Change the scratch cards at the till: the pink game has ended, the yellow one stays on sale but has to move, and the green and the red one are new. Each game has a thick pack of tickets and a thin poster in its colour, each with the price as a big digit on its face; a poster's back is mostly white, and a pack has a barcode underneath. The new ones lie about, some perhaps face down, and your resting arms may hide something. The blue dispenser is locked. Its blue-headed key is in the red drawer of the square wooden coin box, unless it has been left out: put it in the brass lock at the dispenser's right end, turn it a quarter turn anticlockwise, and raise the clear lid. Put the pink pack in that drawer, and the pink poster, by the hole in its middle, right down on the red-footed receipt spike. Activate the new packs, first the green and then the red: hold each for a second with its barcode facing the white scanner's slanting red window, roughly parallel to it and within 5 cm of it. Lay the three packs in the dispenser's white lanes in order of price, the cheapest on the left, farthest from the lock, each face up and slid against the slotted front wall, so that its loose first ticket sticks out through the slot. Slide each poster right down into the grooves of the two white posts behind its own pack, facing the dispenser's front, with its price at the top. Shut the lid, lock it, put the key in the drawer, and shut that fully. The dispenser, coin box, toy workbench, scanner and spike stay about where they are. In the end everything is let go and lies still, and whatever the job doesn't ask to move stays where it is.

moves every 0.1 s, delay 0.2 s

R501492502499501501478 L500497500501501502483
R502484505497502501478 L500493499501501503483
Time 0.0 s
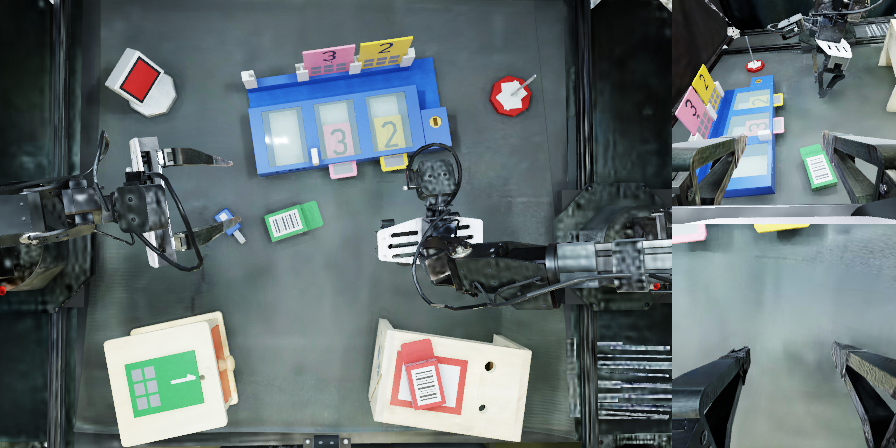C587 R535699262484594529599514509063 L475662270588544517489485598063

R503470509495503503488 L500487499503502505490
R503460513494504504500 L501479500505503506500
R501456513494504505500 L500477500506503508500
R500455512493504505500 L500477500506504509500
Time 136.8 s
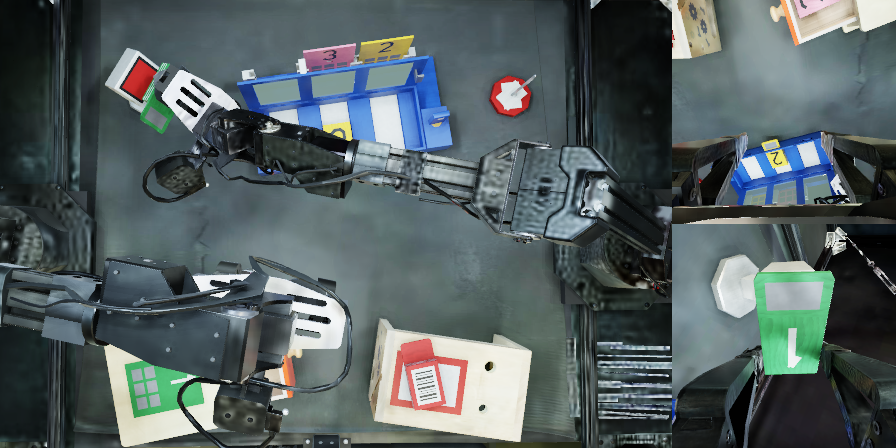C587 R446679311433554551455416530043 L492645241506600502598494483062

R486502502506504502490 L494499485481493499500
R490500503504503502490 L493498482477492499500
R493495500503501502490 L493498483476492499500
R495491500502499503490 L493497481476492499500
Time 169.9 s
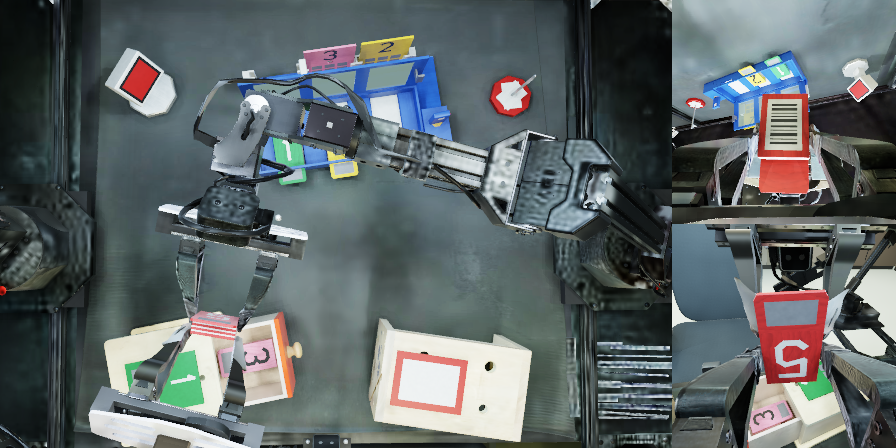C587 R475633231480511403402490519043 L475632231513572569596509473044

R500505500
R500504500
R500503500
R500504499
R500504499
R500503500
R500503500
R500503500
R500503500 L501499501501500500519
R501503499 L500499500501500500519
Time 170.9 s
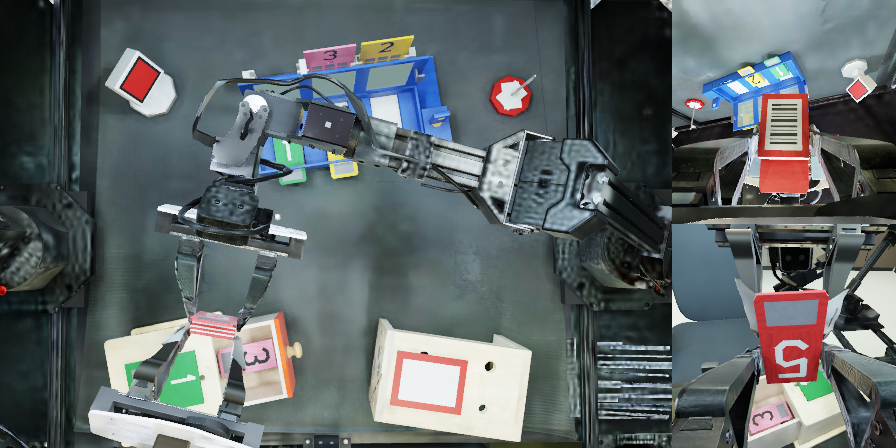C587 R475633231480511403402490519043 L475632231513572569596509473044

L500500500500500500514
R500495500 L499502498
R500494501 L499502498
R500494501 L499502498
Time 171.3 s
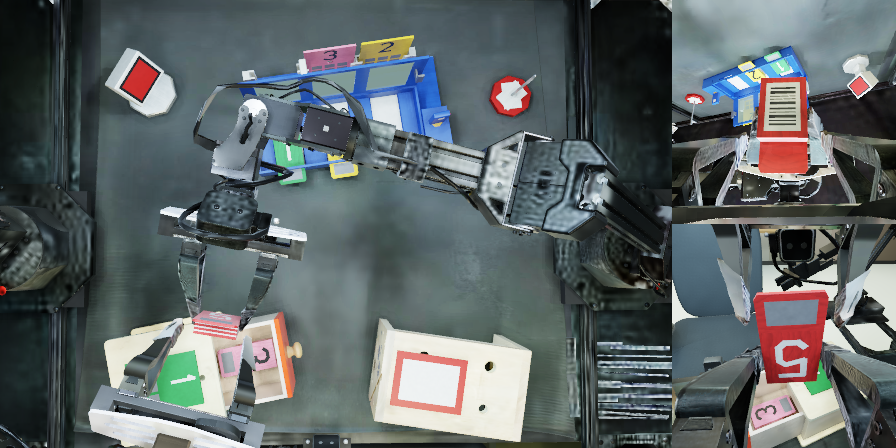C587 R475636230480514403402492519043 L475631231513570570596508473062

R500494501
R500495501 L498492491
R500496501 L497482482
R500496501 L496478475
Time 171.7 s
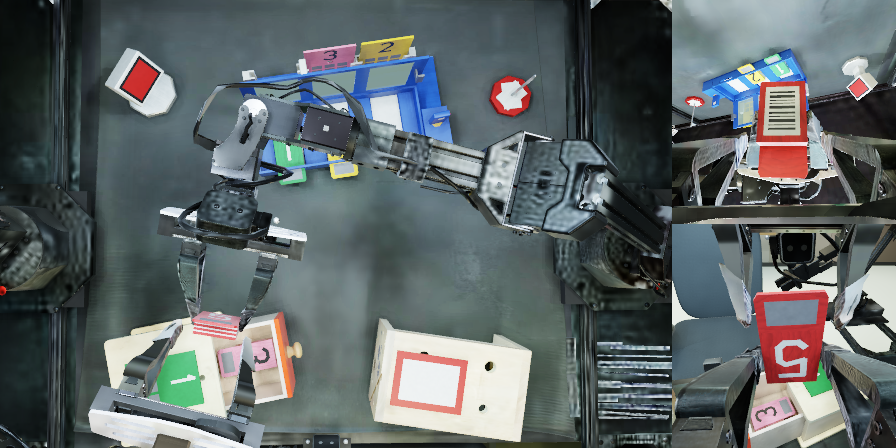C587 R475636230480513403402492519043 L475629230513571569596508474062

R500497501 L495477472
R498499505502502501490 L497486481
R497503508503504501490 L499495490
R492510519507509500490 L501501496
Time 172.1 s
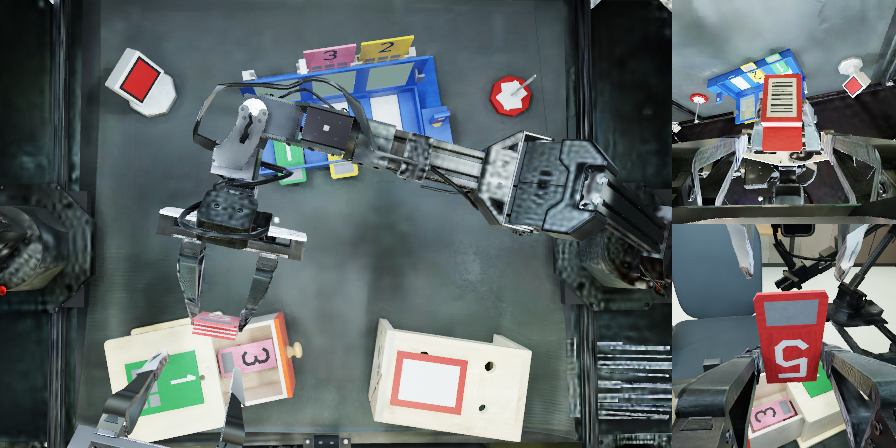C587 R475636230480513403402491519043 L473623223513571569596508473062

R489515529511513499490 L501502497
R487519537513517499490 L501502497
R486521541514519499490 L501502497
R491514528509513499490 L501501498
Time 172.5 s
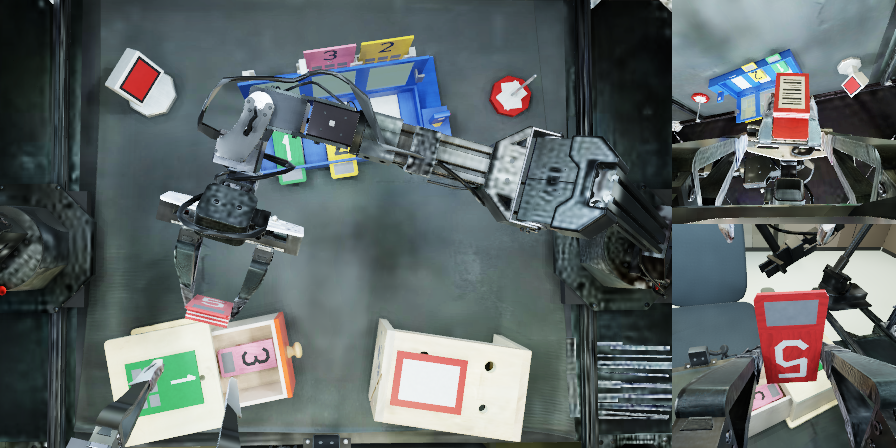C587 R470641239465525410406488533043 L473622223513571569596508474062

R491515527510512499490
R490519530512514499490
R492514524509511499490
R491515529509513499490
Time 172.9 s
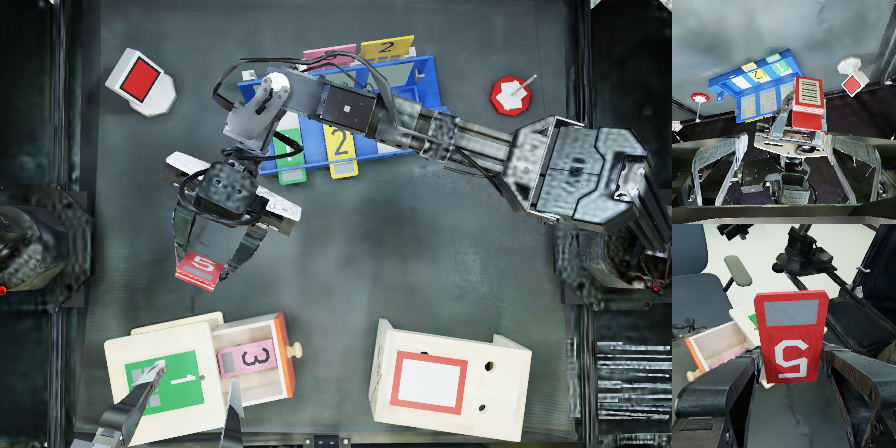C587 R466646248452536420412484545043 L473623223513571569596508474062

R490518533511515499490
R493514526509511499490
R492514528510512499490
R490517532511515499490
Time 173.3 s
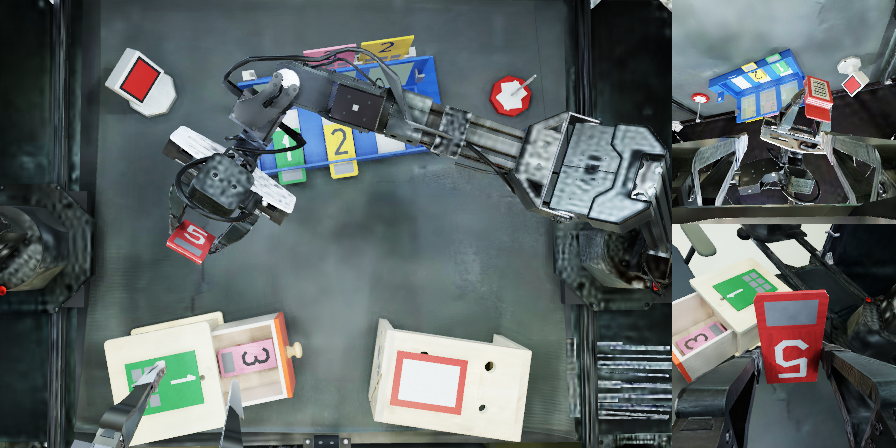C587 R462651256442544432419478555043 L473623222513571569596508474062

R493514526509512499490
R492514529509513499490
R491517533511515498490
R493513527508512499490
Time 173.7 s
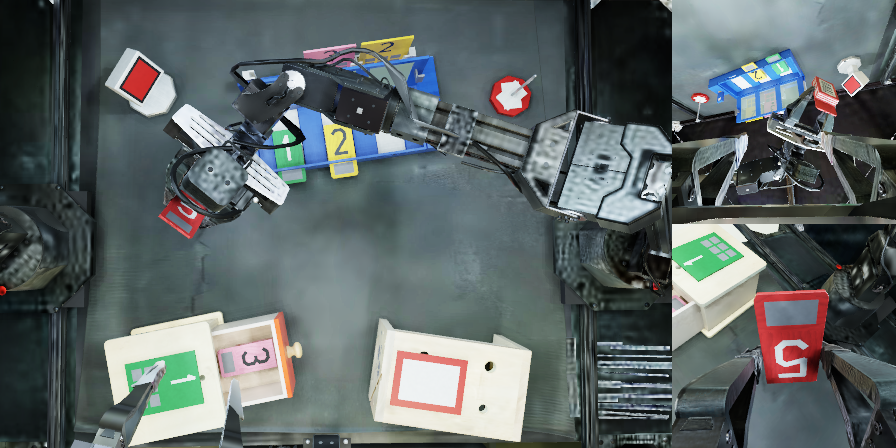C587 R459656263434550444427472562043 L473623222513571569596508474062

R493514527509512499490
R491517532511515498490
R493513525509512499490
R492515525509512499490
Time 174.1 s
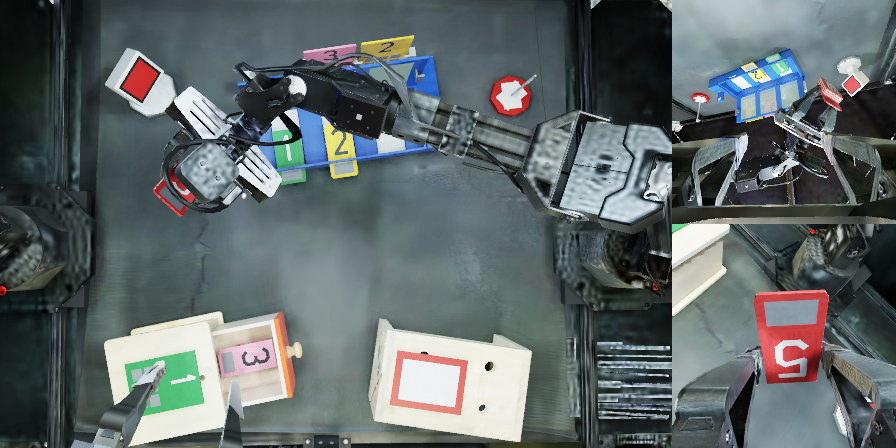C587 R455661275426557464439464570043 L473623222513571569596508474062

R490519529511514498490
R493517522509511498490
R491521522510511498490
R489526527511514498490
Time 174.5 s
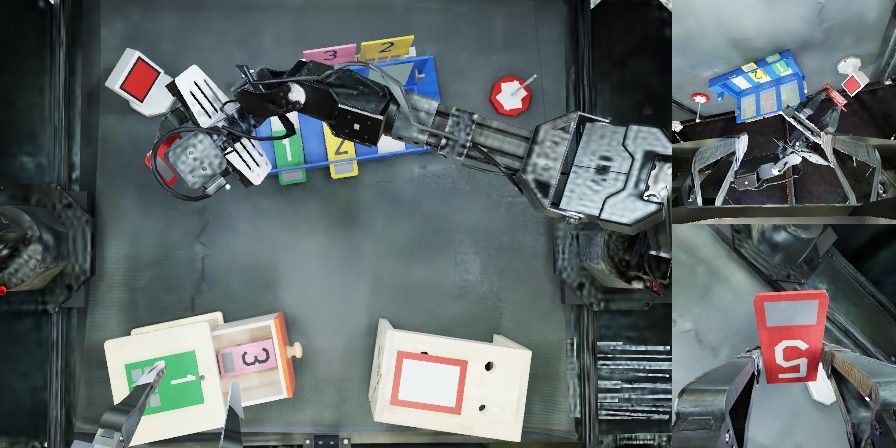C587 R452663283422559480448456574043 L473623222513571569596508474062

R491524522508511498490
R489521523510511499490
R487523528512514498490
R490518522510510499490
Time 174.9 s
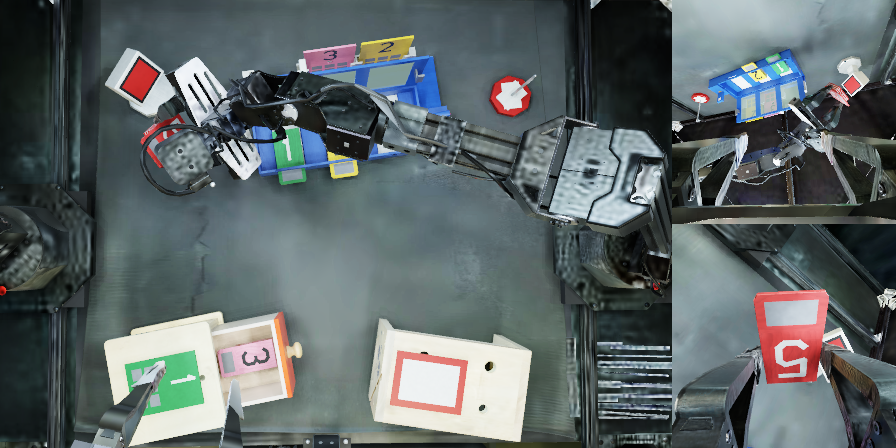C587 R450669291421562498458450576043 L473623222513571569596508474062

R489518522511509499490
R488517524511511499490
R489517523510510499490
R491514519510508499490
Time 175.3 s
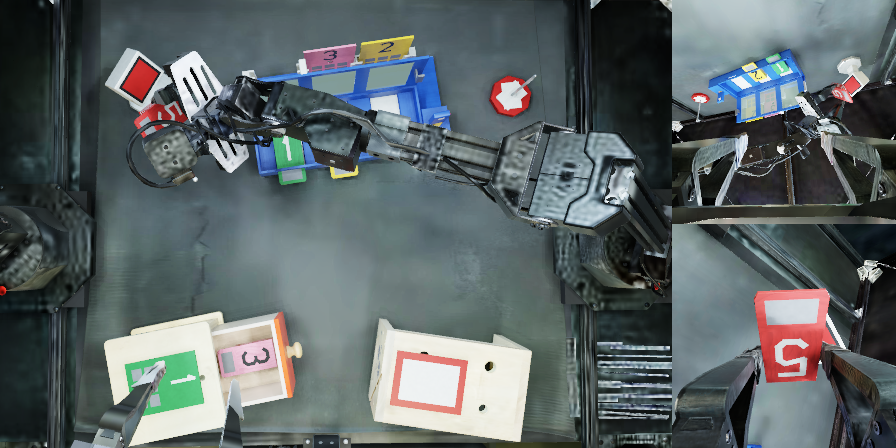C587 R446674300423562516469442576043 L473623222513571569596508474062

R492512517509507500490
R492511515508506500490
R493510512507505500490
R494508509505504499490
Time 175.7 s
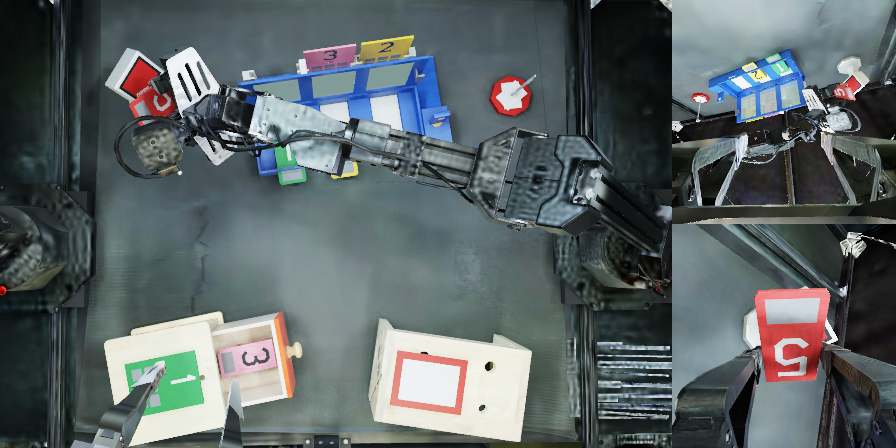C587 R444678306426560529477436573043 L473623222513571569596508473062

R495507506504503499490
R496506505504502499490
R496506505504502500490
R496507505503503500490
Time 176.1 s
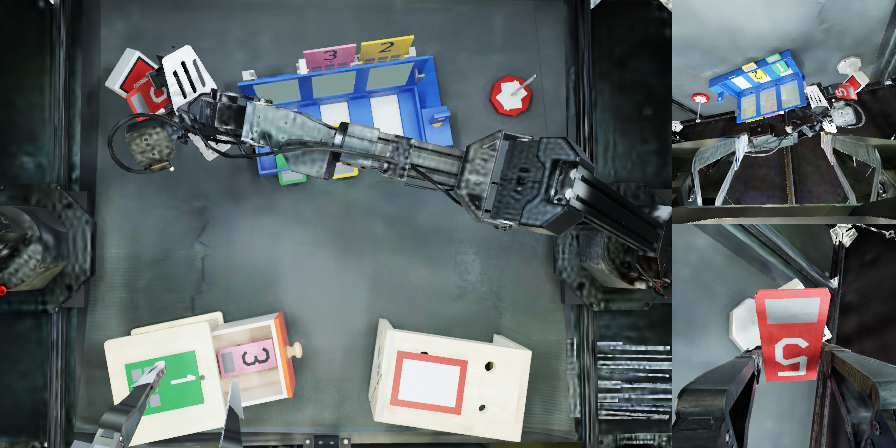C587 R442680310428559535480433571043 L473623222513571569596508473062

R496506505503503500490
R496506503503502499490
R497504502
R498504500
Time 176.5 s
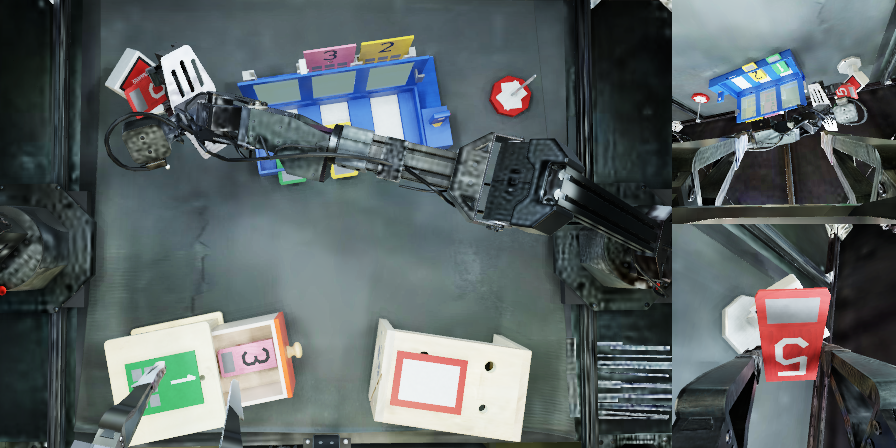C587 R442681311429558539482431570043 L473623222513571569596508473062

R498503499
R498504500
R498504498
R499502499
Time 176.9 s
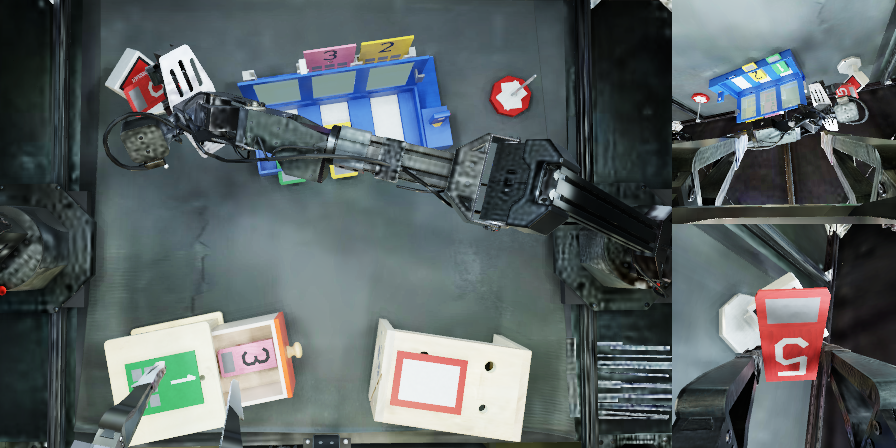C587 R442681312429558540482431570043 L473623222513571569596508473062

hold
hold
hold
hold
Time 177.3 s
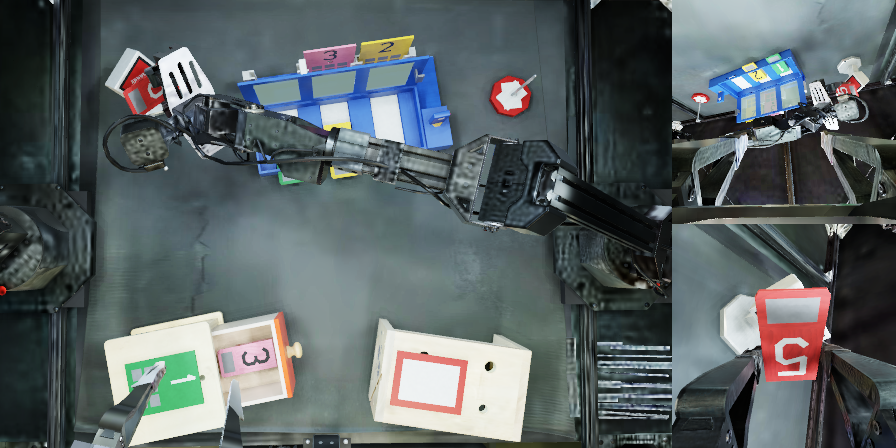C587 R441681311429558540482430569043 L473623222513571569596508473062

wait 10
R504495497 L500500501497484485466
R508491494 L500500500494469470466
R516480487501497498490 L500500500493462463479
R522466481502494497490 L501500500493463464500
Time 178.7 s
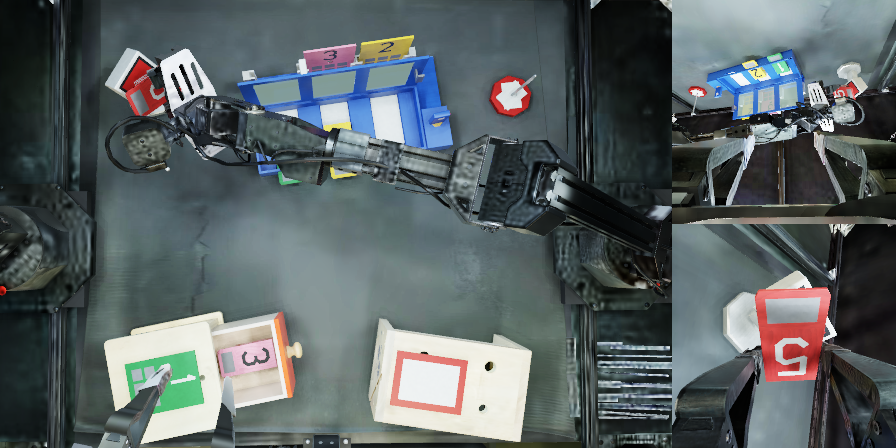C587 R443684310431560539480431570043 L473623222513571569599485497031

R519466482502494497490 L501500501494472473500
R522472480502493495490 L501500502495474475500
R527478477503491492490 L501500503495471473500
R529478477503491492490 L502500503495471473500
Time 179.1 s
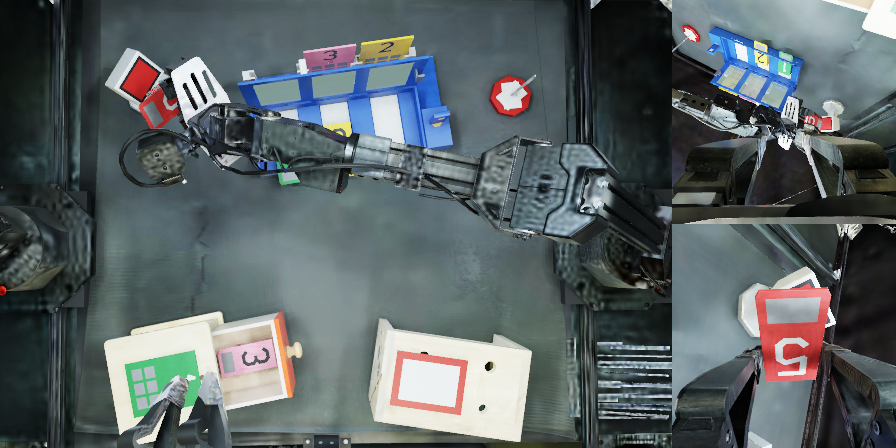C587 R449677304431563536472431567043 L472623222513571569585456529029

R531480476503490491490 L502500504494470472500
R533483476503489489490 L502500504494467469500
R529486480502490490490 L503500504495471473500
R531487481502490490490 L503499504495470471500
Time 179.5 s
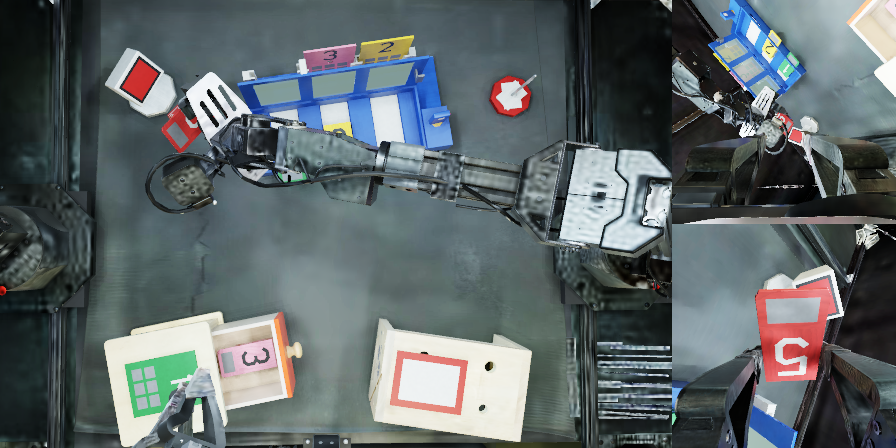C587 R461672296436571530454434559043 L472623221513571569542433561029

R536490481502489488490 L502499504494466467500
R529491485502491491490 L502499504495472473500
R531494487502490490490 L502499504495470472500
R536497487503488487490 L502498504493465466500
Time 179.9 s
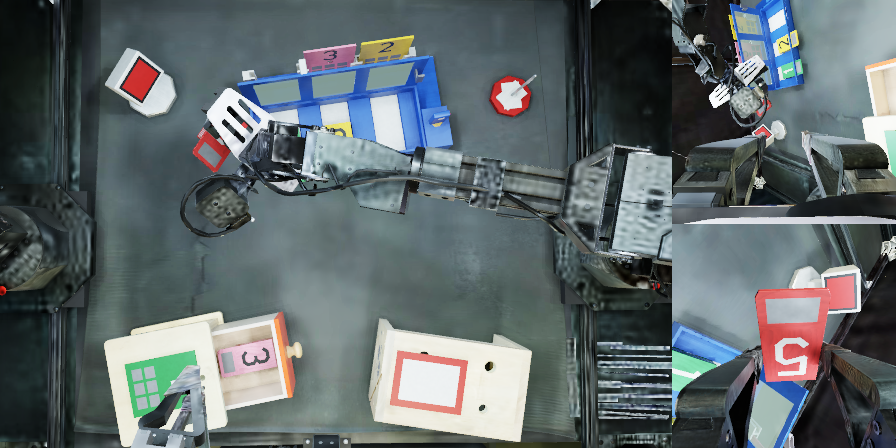C587 R471670291441577525441438552043 L472623221513571569498430572029

R529498490502490490490 L502499505495473474500
R531500493502490489490 L502498505495471473500
R536502495502488487490 L502497505494465466500
R529502497502491490490 L501497505495473474500
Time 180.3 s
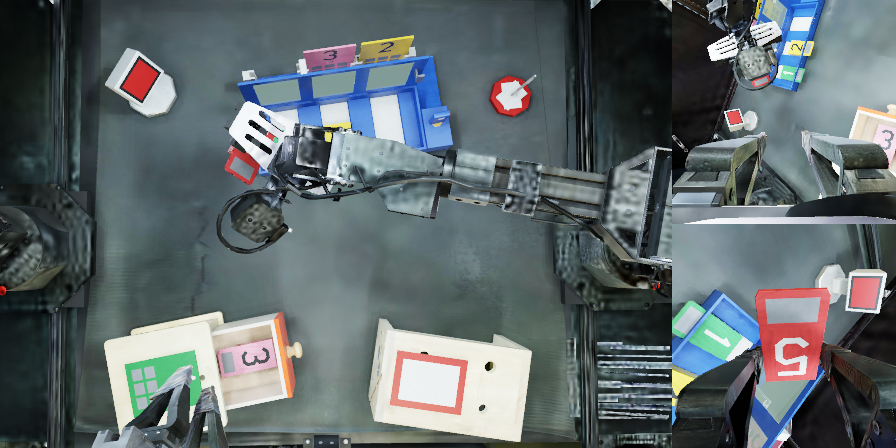C587 R480670287449583520427445541043 L472624220513571569451444567029

R532504501502492490490 L501500512496486488500
R538508504502490487490 L502502519496492495500
R531507506502492490490 L502502518497494497500
R530509509502492490490 L503507526495493498500
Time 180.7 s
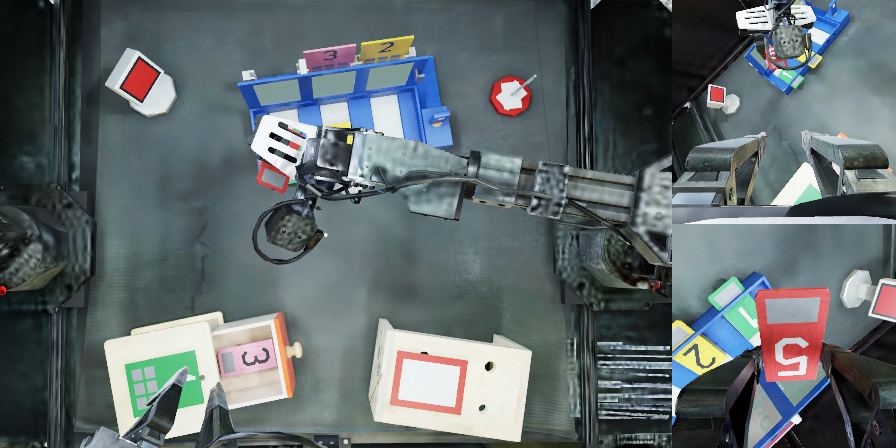C587 R491671285458589517415455529043 L473625222512572568426461554029

R532511509502491489490 L503512533492491498500
R532512510502491489490 L504512535492490498500
R532514511502492489490 L504513538491489497500
R532516513502491488490 L504515538490490497500
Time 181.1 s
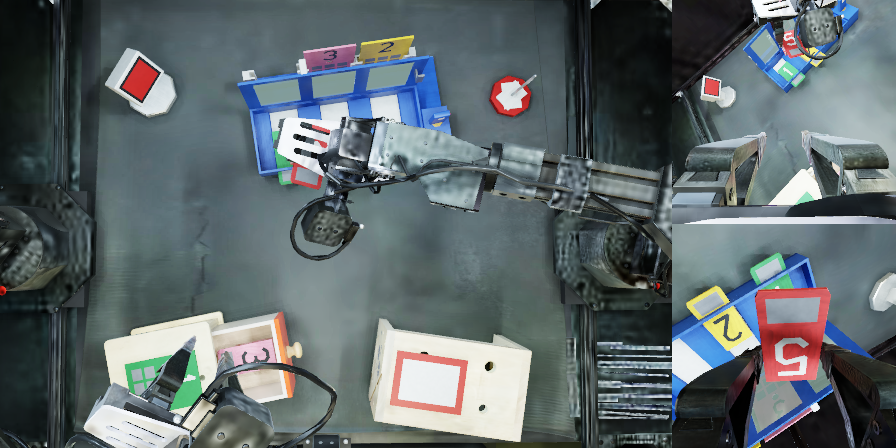C587 R501674287467593516408464518043 L475628230508577563420467551029

R533516515502491488490 L504517540490489498500
R535518518502491488490 L504517541490488498500
R535519519502490488490 L504517541490488497500
R535521520502490487490 L504517540490489497500
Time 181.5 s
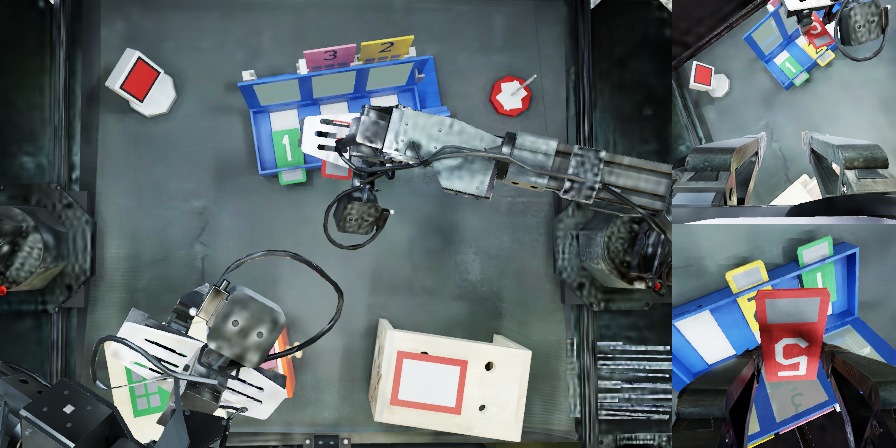C587 R512679292477596516403476504043 L477635244503585553414475544029

R535523521502491487490 L504518541490489497500
R534524521502491488490 L503518540489488498500
R533526521502491488490 L503518540489488498500
R528526518501493490490 L503518540490488498500
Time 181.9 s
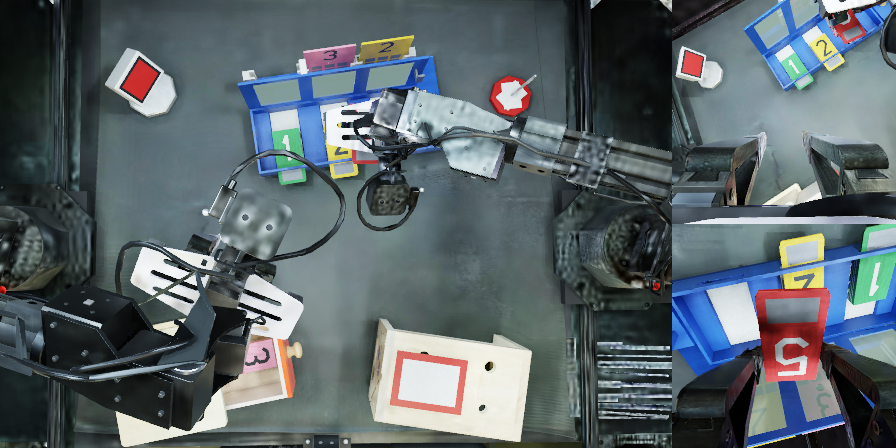C587 R522685299487598517401489492043 L479641257499591542408483535029

R523527515500495491490 L503518540490489498500
R520529513500495492490 L503518540490489498500
R515526508499497494490 L504519540489489498500
R511521505499498495490 L505522539489489499500
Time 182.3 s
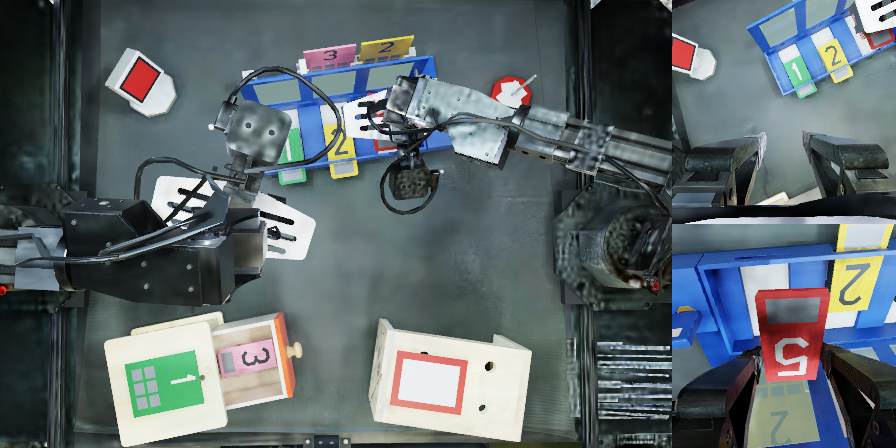C587 R527690303492598518401495487043 L481645269498595532404489526029

R508518502499499496490 L505523539489489499500
R508515501499499496490 L505521538489490499500
R508512501499499496490 L506519539490489498500
R508510501499499496490 L506519539490489498500
